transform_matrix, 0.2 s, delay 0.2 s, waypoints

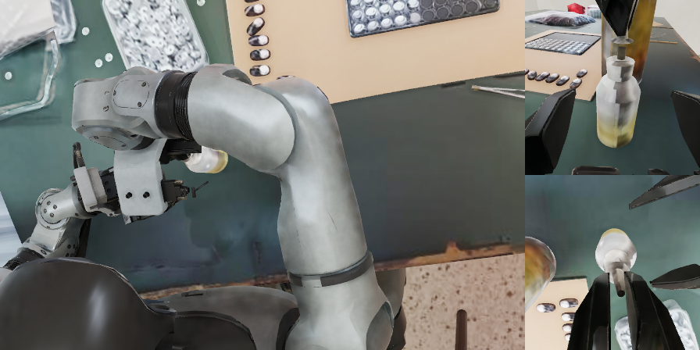R 211 56 125, -19 1 -98, 14 99 -1, 8. L 198 91 77, 18 -98 -3, -98 -18 2, 71. Camera 131 -218 767, 5 26 -96, -14 -95 -27
right matrix: -0.971 0.141 -0.191 0.211 0.141 0.990 0.014 0.056 0.191 -0.014 -0.982 0.125; gripper: 0.008
left matrix: 0.022 -0.983 0.181 0.198 -0.030 -0.182 -0.983 0.091 0.999 0.016 -0.033 0.077; gripper: 0.071

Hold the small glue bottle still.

right matrix: -0.970 0.151 -0.188 0.212 0.150 0.988 0.023 0.057 0.190 -0.006 -0.982 0.123; gripper: 0.000
left matrix: 0.014 -0.986 0.167 0.199 -0.038 -0.167 -0.985 0.088 0.999 0.007 -0.040 0.071; gripper: 0.070
